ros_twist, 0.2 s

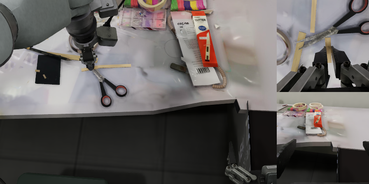R 416 -218 146, 95 13 -28, 13 -99 1, 100. L 622 176 61, -1 0 -100, -95 -30 1, 7. Camera 105 7 972, 44 4 -90, 8 -100 0

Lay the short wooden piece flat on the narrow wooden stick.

right_twist: {linear: {x: 0.000, y: 0.000, z: 0.000}, angular: {x: 0.00, y: 0.00, z: 0.00}}
right_gripper: {position: 0.100}
left_twist: {linear: {x: 0.073, y: -0.122, z: -0.007}, angular: {x: 0.00, y: 0.00, z: -0.33}}
left_gripper: {position: 0.000}
